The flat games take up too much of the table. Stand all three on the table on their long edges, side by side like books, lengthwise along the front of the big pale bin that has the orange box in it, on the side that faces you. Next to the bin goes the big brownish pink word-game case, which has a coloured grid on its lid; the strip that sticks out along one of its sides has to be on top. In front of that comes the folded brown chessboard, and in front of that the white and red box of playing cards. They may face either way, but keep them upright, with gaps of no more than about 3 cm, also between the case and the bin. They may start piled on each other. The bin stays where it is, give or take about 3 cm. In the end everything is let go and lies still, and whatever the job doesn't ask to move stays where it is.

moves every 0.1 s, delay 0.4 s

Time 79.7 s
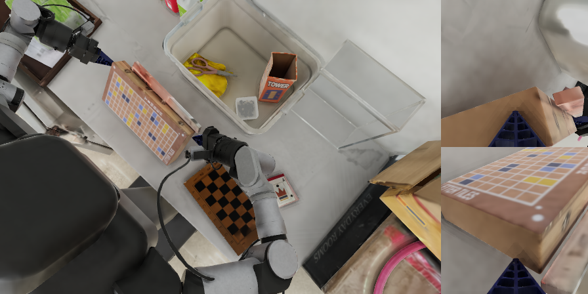C582 R474723290428561532501454589000e527653203 L403723359574566484567426507000e346660311

R491491507502500503500 L508497493498503497500
R490491507502500502500 L508496493498503498500
R490491507502500502500 L507496493499502498500
R490491507503499502500 L507496493499502498500
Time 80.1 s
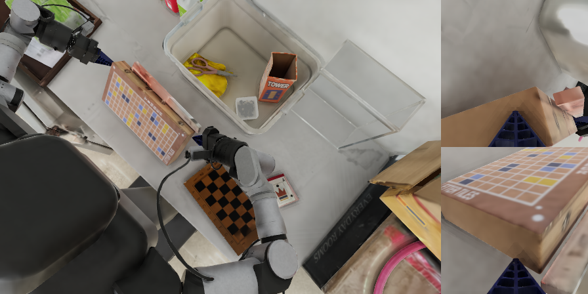C582 R474723290428561532501454589000e527653203 L403723358573566484568427507000e345660311

R490491507503499502500 L507497493498502497500
R490491507502500503500 L508497493498502497500
R491491507502500503500 L508497493499502498500
R491491507502500503500 L508497493499502498500
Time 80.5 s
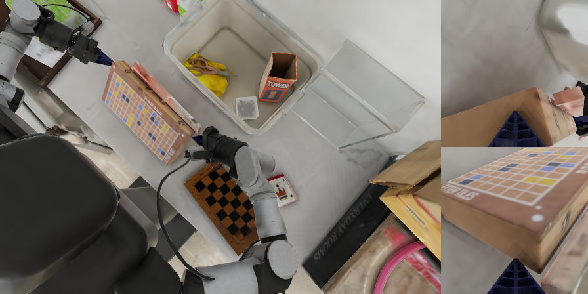C582 R474723290428561532501455589000e527653203 L403723358573566484568427507000e346660311

R490491507502500502500 L508497493498502498500
R490491508503500502500 L507497493498502497500
R490491507503499502500 L507496493498502497500
R490491507503499503500 L507496493499502498500
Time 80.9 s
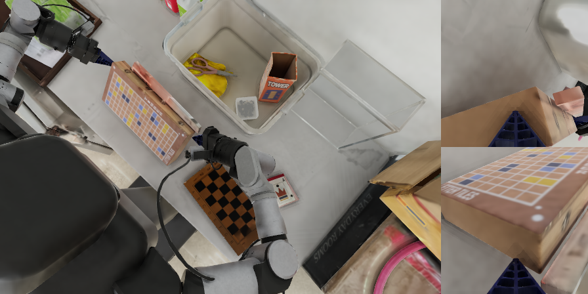C582 R474723290428561532501454589000e527653203 L403723358573566484568427507000e345660311

R490491507502500503500 L507497493499502498500
R490491507502500503500 L508497493498502498500
R490491507502500502500 L508497493498502497500
R490491507502499502500 L507497493498502497500
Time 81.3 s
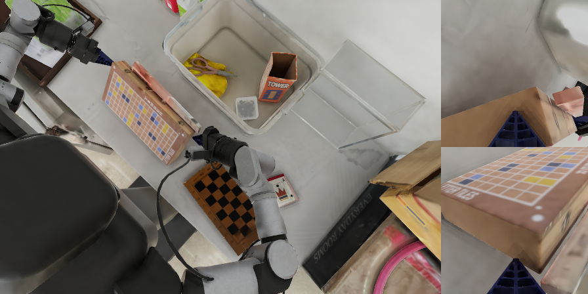C582 R474723290428561532501454589000e527653203 L403723359574566484567426507000e346660311

R490491507503499502500 L507497493499503498500
R490491507503499502500 L507497493499503498500
R490491507502500503500 L507497493499503498500
R490491507502500503500 L507497493498502498500
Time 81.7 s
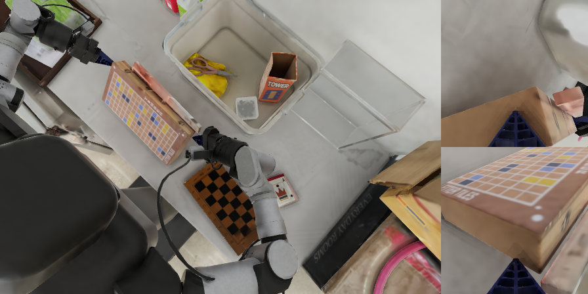C582 R474723290428561532501455589000e527653203 L403723359574566484567426507000e345660311

R489491507502500503500 L506496492498502498500
R489490506503499503500 L505495491498502497500
R487488504503499503500 L504494489498503497500
R486487502503499503500 L503493488498503497500
R485486501503499504500 L501491487497503497500
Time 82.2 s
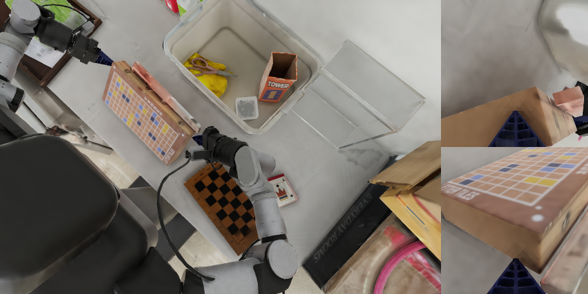C582 R474723290428561532501454589000e527653203 L403723359574566484567426507000e345660311

R484486501503499504500 L500491486497503497500
R483485500502499504500 L499491486497503497500
R483485499502499504500 L499491485497503497500
R484486499503499503500 L499492485498503497500
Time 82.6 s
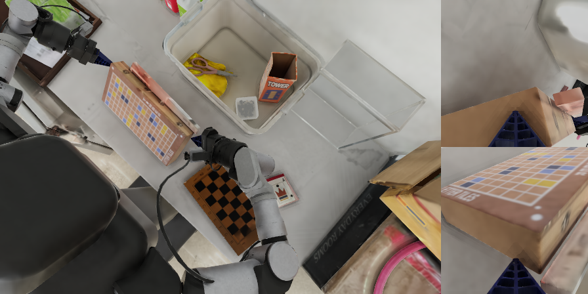C582 R473722288427560532500454589000e527653202 L402722357574565483567426508000e344659310

R484487499503499503500 L499493485498502497500
R484488499502499503500 L499493485498502497500e490494494
R484488498502500503500 L498494484498503498500e490493494
R484488498502500502500 L498495484498503499500
